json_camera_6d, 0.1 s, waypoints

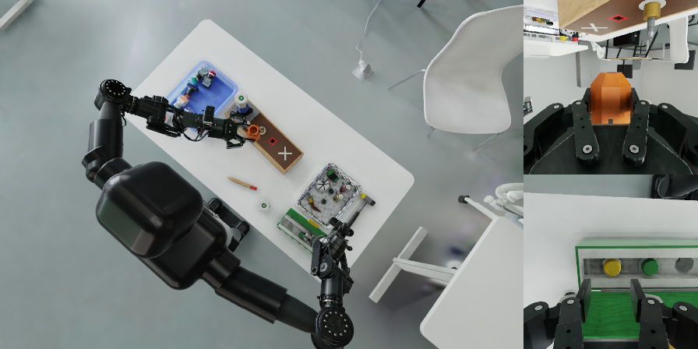R 204 261 1168, -1 18 98, -79 -60 10, 42. L -33 -152 1174, 97 12 23, 8 -98 18, 49. Camera 1316, 0 -18 -98
{"right": {"position": [0.204, 0.261, 1.168], "rotation": [-0.607, 0.781, -0.145, -0.794, -0.599, 0.101], "gripper": 0.042}, "left": {"position": [-0.033, -0.152, 1.174], "rotation": [-0.247, 0.157, 0.956, 0.082, -0.980, 0.182], "gripper": 0.049}}

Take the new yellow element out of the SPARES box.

{"right": {"position": [0.203, 0.266, 1.198], "rotation": [-0.605, 0.783, -0.142, -0.796, -0.598, 0.097], "gripper": 0.043}, "left": {"position": [-0.033, -0.152, 1.174], "rotation": [-0.252, 0.156, 0.955, 0.083, -0.980, 0.182], "gripper": 0.006}}
